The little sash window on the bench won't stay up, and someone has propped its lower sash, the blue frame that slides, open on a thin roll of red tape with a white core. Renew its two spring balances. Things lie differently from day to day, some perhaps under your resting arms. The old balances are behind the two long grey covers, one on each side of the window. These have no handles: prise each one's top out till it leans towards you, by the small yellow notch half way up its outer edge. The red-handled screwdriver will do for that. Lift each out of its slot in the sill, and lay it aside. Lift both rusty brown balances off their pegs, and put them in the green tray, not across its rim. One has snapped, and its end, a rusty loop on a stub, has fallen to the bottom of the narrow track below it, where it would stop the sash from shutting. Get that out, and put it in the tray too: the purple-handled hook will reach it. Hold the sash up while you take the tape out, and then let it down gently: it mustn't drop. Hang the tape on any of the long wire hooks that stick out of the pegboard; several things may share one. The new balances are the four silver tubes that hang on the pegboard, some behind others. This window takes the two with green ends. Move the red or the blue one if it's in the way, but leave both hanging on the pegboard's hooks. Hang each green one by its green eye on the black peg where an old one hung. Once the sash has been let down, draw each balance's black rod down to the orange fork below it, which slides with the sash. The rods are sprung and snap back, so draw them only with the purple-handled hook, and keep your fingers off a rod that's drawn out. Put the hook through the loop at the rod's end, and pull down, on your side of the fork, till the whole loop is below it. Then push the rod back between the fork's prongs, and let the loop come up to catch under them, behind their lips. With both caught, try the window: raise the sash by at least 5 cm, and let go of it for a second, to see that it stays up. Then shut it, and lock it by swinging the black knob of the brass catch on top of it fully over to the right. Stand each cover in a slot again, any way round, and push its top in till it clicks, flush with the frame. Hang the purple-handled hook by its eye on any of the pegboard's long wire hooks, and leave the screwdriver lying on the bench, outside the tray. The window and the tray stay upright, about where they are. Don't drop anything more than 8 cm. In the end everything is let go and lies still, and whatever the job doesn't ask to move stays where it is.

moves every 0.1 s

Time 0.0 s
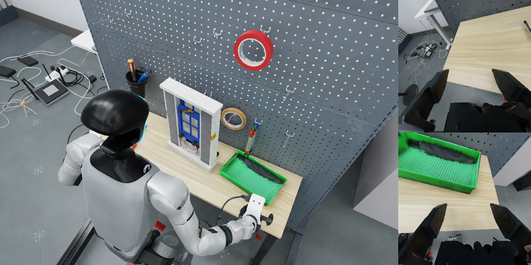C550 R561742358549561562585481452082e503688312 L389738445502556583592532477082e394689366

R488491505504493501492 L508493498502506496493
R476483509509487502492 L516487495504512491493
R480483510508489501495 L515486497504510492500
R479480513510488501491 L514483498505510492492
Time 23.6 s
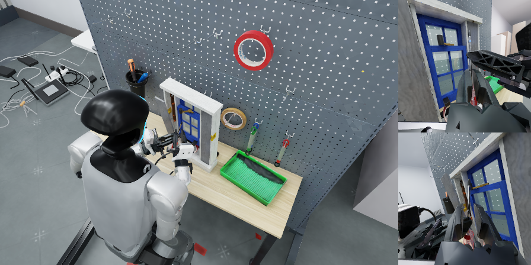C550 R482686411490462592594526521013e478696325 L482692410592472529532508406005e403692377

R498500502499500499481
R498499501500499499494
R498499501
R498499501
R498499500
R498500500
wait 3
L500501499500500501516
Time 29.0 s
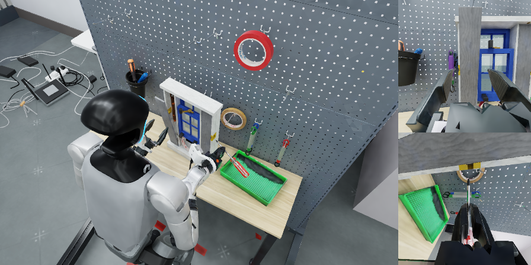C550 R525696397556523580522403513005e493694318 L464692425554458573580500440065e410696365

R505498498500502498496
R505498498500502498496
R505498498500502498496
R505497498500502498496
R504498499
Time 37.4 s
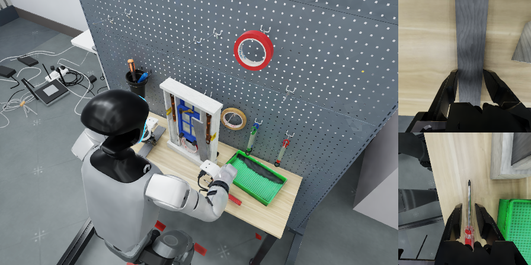C550 R515745386472593523561498579025e510687335 L444750443512596524590500457045e422680402

R484479512517506502505 L500501499499500501515
R480489515521508502507 L500502498499500501513
R480492518523508502505 L499502498
R482493518523508502507 L500487498500501500500
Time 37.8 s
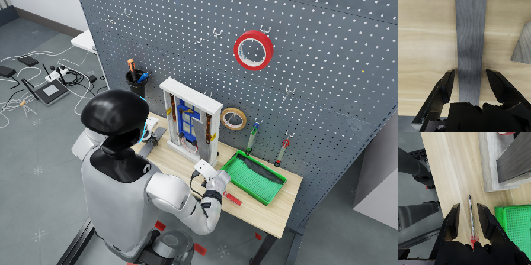C550 R508743389473585546569484571033e505691327 L444750444511597524590501457058e421680402

R483493518523507502505 L500472499502501499500
R489494513516505501500 L505471499501500497500
R487493513516506502505 L512474503507501492496
R485493514518507502505 L512478505512502489500
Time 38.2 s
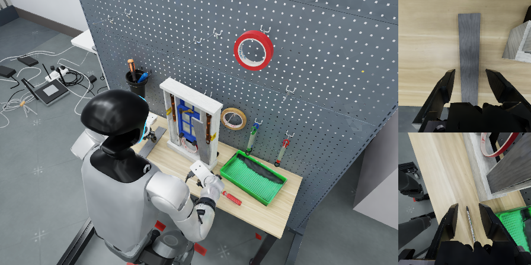C550 R504741394476573564575472560039e499693323 L444743443513595528590501456056e415681400

R481492516521509503507 L513475507518503486493
R481490517522510502500 L517471510521503485495
R481488516522510502506 L516471508521502485492
R480486515522510502505 L515469508522502485494
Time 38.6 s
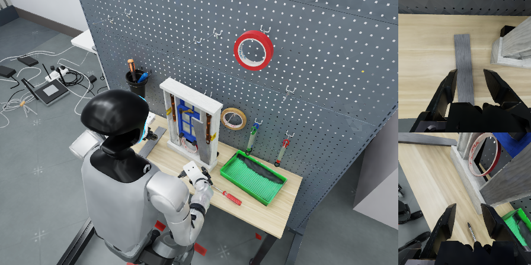C550 R499738399485553583583461540047e491695321 L448736444528584546587497452047e406685393

R479483514521510501507 L513467506522502485493
R478481513520511501505 L512465506523502485495
R479477512520511501507 L512463504523502485492
R480475510519511501505 L512462503522501485494
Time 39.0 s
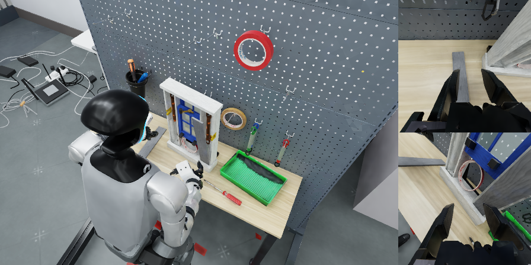C550 R494731404499532595588455516056e484695320 L451727444541565563586496449038e400687385

R483472507519511501507 L513461500522501486492
R485469506519512501505 L512461498522501486495
R487468504519512502505 L512460496522502486493
R487467503519511503500 L513461494522502486495
